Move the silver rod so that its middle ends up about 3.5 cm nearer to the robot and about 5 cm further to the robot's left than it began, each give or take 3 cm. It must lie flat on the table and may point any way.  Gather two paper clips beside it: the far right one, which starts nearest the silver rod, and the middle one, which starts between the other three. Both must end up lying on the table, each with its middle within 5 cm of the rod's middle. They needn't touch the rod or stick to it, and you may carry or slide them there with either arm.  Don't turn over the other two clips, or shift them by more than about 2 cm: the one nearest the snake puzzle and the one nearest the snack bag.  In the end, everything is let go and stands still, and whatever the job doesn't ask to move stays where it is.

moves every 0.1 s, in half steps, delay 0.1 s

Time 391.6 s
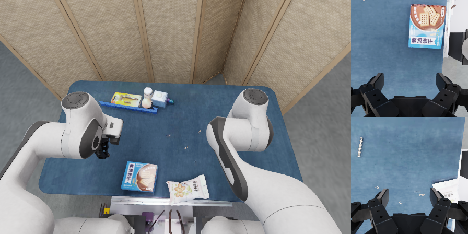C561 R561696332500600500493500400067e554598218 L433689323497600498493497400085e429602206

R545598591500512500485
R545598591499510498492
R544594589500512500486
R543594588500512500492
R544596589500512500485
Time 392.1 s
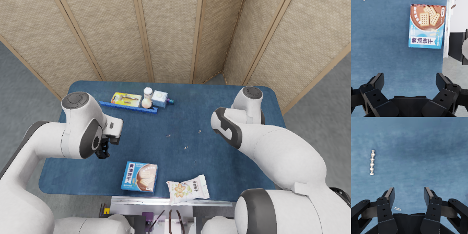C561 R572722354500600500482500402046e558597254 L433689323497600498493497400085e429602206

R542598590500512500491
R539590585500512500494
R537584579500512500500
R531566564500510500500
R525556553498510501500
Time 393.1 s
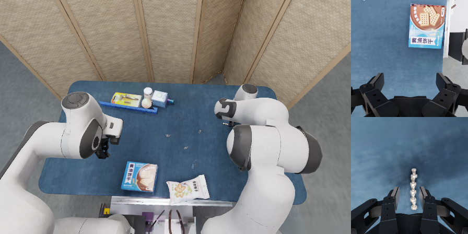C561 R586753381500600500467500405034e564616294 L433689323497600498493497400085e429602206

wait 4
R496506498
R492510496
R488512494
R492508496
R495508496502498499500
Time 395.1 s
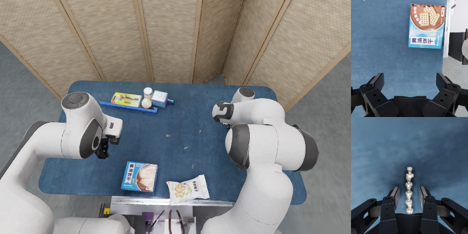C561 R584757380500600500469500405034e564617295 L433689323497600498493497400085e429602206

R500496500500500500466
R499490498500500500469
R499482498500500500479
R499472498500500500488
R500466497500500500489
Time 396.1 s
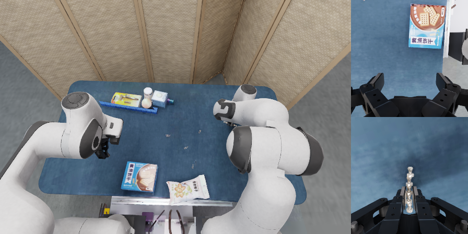C561 R583752380500600500468500405011e563614292 L433689323497600498493497400085e429602206

hold
R493500493
R484500487499500498490
R466498473
R456496465
R459502463
R465508468
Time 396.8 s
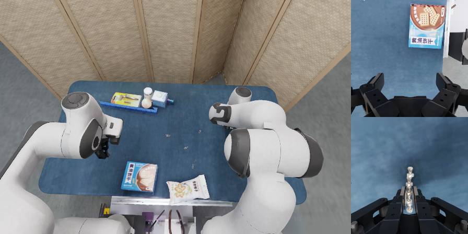C561 R576752375500600499469500405011e561612290 L433689323497600498493497400085e429602206

R479518481
R487522489
R498518497
R500514500
R500506503500500500515
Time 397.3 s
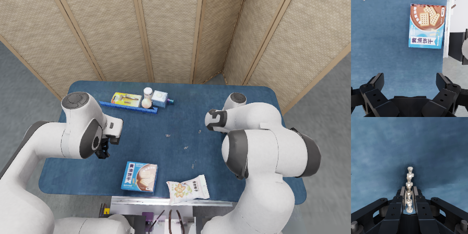C561 R572756371501600500469500405011e560612289 L433689323497600498493497400085e429602206

R498502501500500500515
R498502501500500500515
R500500500500500500506
hold
hold
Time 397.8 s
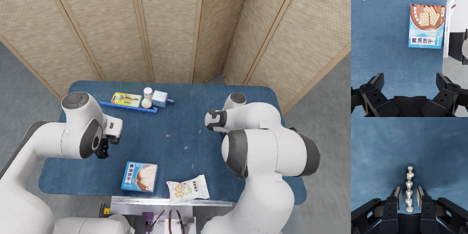C561 R572756371501600500469500405026e560612289 L433689323497600498493497400085e429602206

R500494500
R500486500
R494472499
R488462496
R464470494498486501500
R443484492498472501500
R421498490498450501500
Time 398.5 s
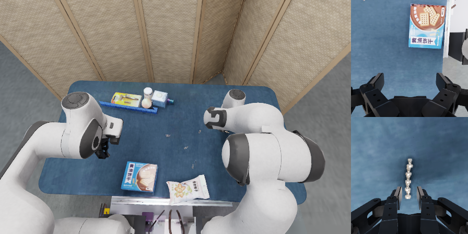C561 R568750371500600500476500403026e558609286 L433689323497600498493497400085e429602206

R417502490500434500500
R423502491500430500500
R431502493500428500500
R445508495500428500500
R452514495500428503500
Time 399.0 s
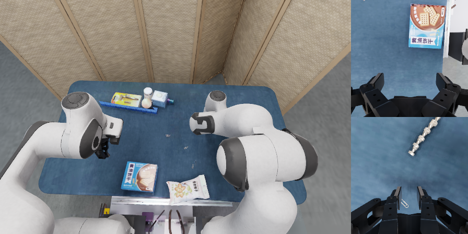C561 R547750369501600499538499407026e555609285 L433689323497600498493497400085e429602206

R468522496500428503500
R477522499501428502500
R487516502500446500500
R490512500500466500500
R497504500500484500500
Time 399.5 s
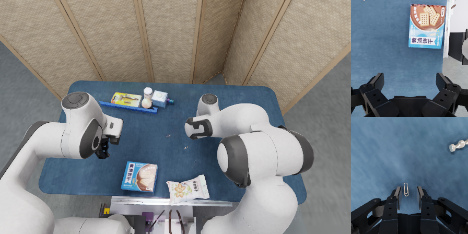C561 R540755368500600500583499445026e556611288 L433689323497600498493497400085e429602206

R500502500
hold
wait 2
R495504503
R493508507
R495512506
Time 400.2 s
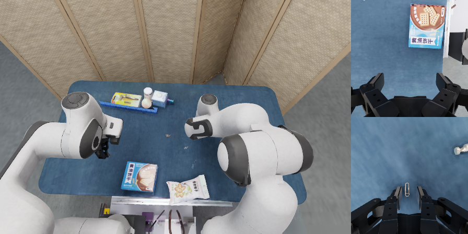C561 R539755369500600500586500448026e556611288 L433689323497600498493497400085e429602206

R500510503
R503508500
R501506502
R500506500
R500508500
R500508500500500500474
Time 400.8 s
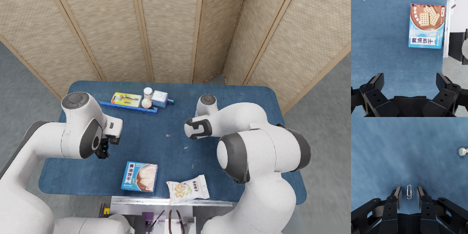C561 R539757369500600500586500448026e556612290 L433689323497600498493497400085e429602206

R500508500500500500474
R502504499500500500477
R503496498497500500487
R503486498497500500493
R503478498499500498493
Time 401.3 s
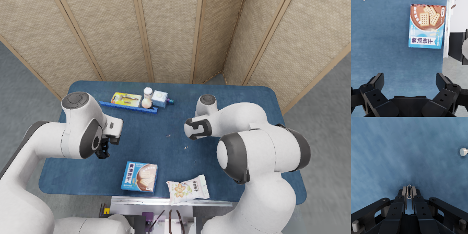C561 R539756370500600500586500449007e556612289 L433689323497600498493497400085e429602206

R499466498500500500493
R499462496
R499474496
R502492496
R499504496
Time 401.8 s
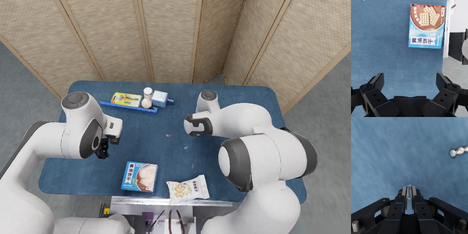C561 R539749370501600500586499449007e556609285 L433689323497600498493497400085e429602206

hold
hold
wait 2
R511500502
R523498505
R554498513
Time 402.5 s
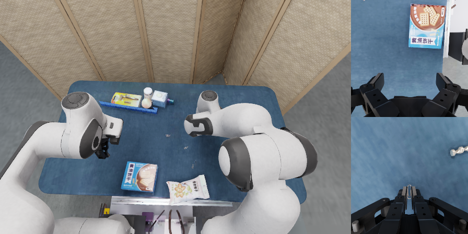C561 R540750370500600499586499449007e557609286 L433689323497600498493497400085e429602206

R573498519
R587500526
R589502528
R580502526
R572500522
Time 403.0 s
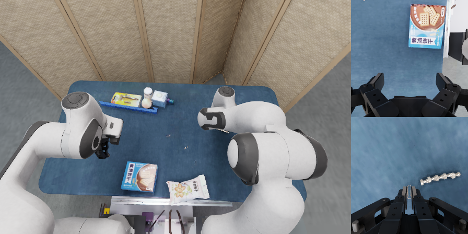C561 R561749375500600500586499448007e563611287 L433689323497600498493497400085e429602206

R554510518
R543520516
R524530510
R512532506
R502524503
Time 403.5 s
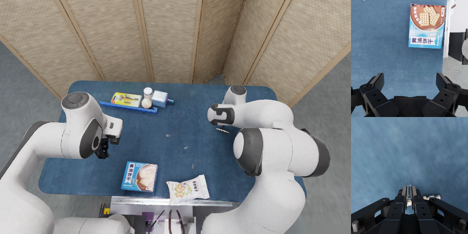C561 R573753379500600499586500448007e567614291 L433689323497600498493497400085e429602206

R501518502
R502508503502500499514
R501504502502500499512
R500502500500500500512
hold
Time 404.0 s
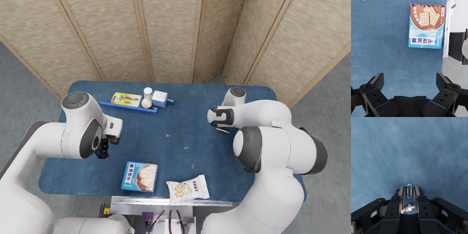C561 R573756379500600500586500449018e568616292 L433689323497600498493497400085e429602206

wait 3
R500488500
R499474498
R474462481
R450460464
R417480441500506500507
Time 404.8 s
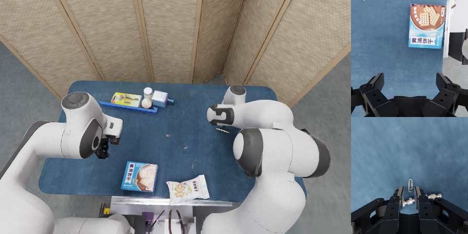C561 R570751377500600499586500449019e566613289 L433689323497600498493497400085e429602206

R404496434502510499507
R395506428502518499505
R395502428502526499500
R397498428502530499500
R397500428502530499500
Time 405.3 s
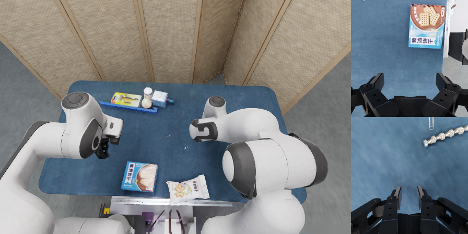C561 R544750360500600499577499436026e556606280 L433689323497600498493497400085e429602206

R406502434502528499500
R415502443500528500500
R437510456500528500500
R451520466502528499500
R473524480502522499500
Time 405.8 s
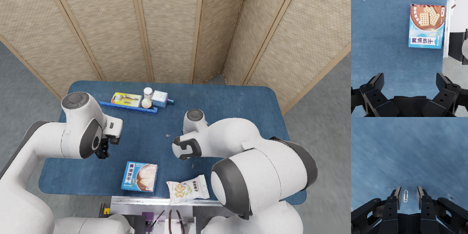C561 R521751345500600499557499418026e549603275 L433689323497600498493497400085e429602206

R485522489502514499500
R497510500500508500500
hold
hold
hold
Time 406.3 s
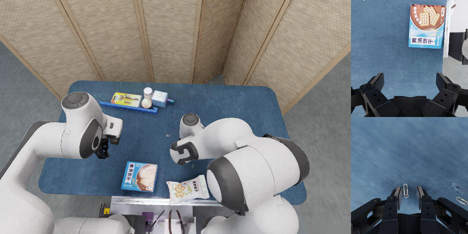C561 R518755343500600499549499413026e547604277 L433689323497600498493497400085e429602206

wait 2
R496504505500494500500
R491508509500488500500
R493512507500492500500
R497510502
R500506500
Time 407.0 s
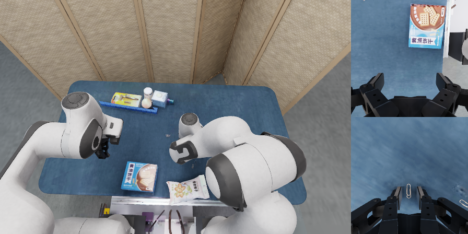C561 R517756344500600499553499415026e546605279 L433689323497600498493497400085e429602206

R501506502
R501506502
R498506501
R500506500502500499474
R500506500500500500474
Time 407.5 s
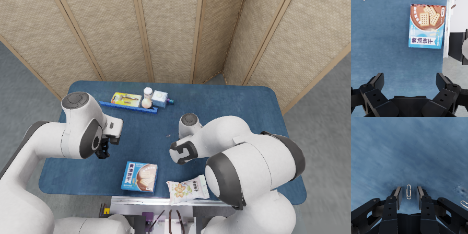C561 R517757344500600499553499415025e546606279 L433689323497600498493497400085e429602206

R502502499500500500477
R504500495497500500487
R504490495499500498493
R504482495500500500493
R500466497501500502493
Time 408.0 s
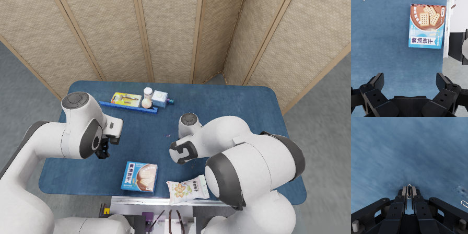C561 R517756344501600500553499415007e546605278 L433689323497600498493497400085e429602206

R499460496
R500474497
R500492497
R500506497
hold
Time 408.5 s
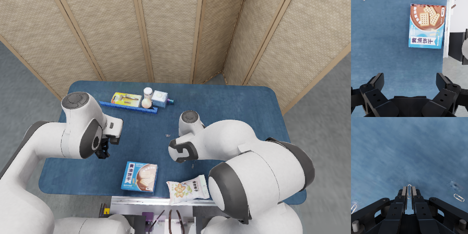C561 R518750344500600500553499415007e547602273 L433689323497600498493497400085e429602206

hold
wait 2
R512498504
R523498505
R549498514
R566498520
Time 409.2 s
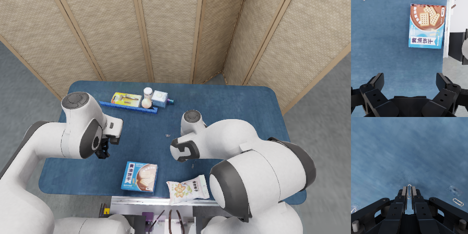C561 R521750345500600500553500415007e548602274 L433689323497600498493497400085e429602206

R591496528
R603496535
R604496536
R600498534
R588498531
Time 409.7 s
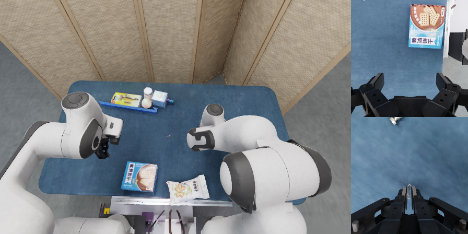C561 R546750353500600500553500415007e555603275 L433689323497600498493497400085e429602206

R584498529
R572498525
R565500525
R550510518
R540520515
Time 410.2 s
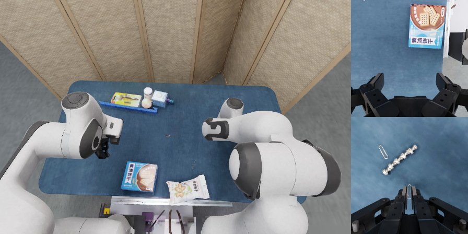C561 R566749360500600500553500415007e561605279 L433689323497600498493497400085e429602206

R522530507
R510530507
R501522502
R501514502
R501506502499500498514
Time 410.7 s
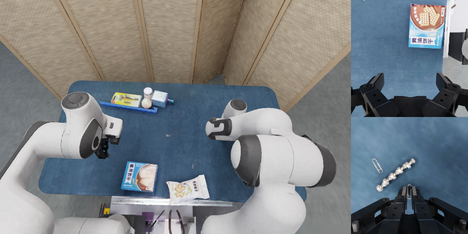C561 R570756361500600500553500415007e563608284 L433689323497600498493497400085e429602206

R501504502499500498512
R501502502499500498512
hold
hold
hold
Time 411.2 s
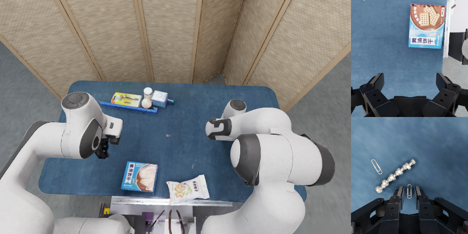C561 R570756362500600499553499415019e563609284 L433689323497600498493497400085e429602206

hold
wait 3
R500488500
R500476500
R502448499500500500540
R502428499501500502540
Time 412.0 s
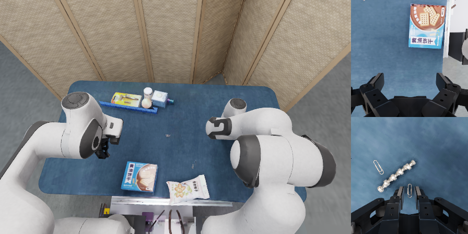C561 R571753362501600499553499415021e563607282 L433689323497600498493497400085e429602206

R503414500501498502540
R507412503500498500540
R506426505498500501540
R505440507498500501534
R505464504500500503525
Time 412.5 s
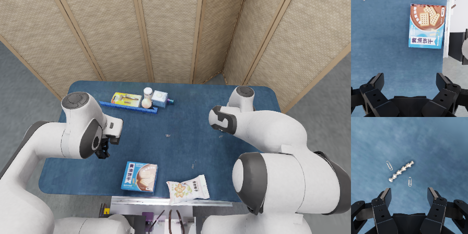C561 R572733364501600500553499415064e560601270 L433689323497600498493497400085e429602206

R503476500501500502516
R499490498501500502506
R499496498
hold
hold
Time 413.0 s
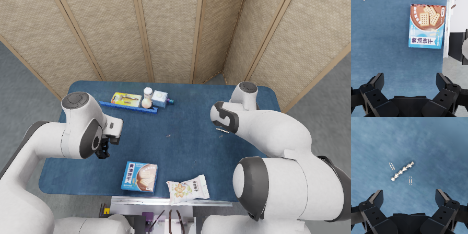C561 R573729364500600500553500415085e560600267 L433689323497600498493497400085e429602206

hold
hold
hold
hold
hold
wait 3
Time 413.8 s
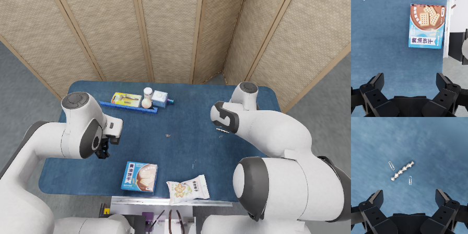C561 R573729364500600500553500415085e560600267 L433689323497600498493497400085e429602206

hold
hold
hold
hold
hold
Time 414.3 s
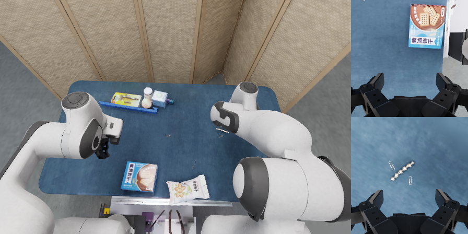C561 R573729364500600500553500415085e560600267 L433689323497600498493497400085e429602206

done
